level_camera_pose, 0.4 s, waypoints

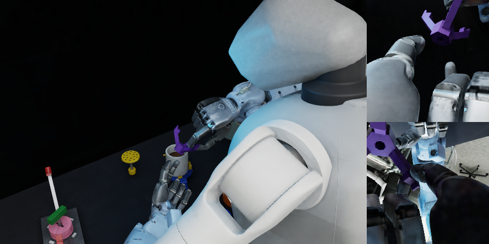R 30 562 726, -62 72 -32, 65 70 29, 7, tips -48 -85 193, -45 -98 193, -27 -76 98, -7 -80 92, 11 -87 83. L -26 623 729, 33 -80 50, 37 60 71, 43, tips -52 70 198, -50 122 199, -22 76 100, -3 78 94, 16 85 83. Camera 797, 0 55 84, 100 0 0
R507641432438572468565570529007t500500500i500500500m500500500r500500500l500500500 L494656432533420550537560571043t500500500i500500500m500500500r500500500l500500500

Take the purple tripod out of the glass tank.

R507641432438571468565570529000 L496650437533420550537560571045t500501500i500499500
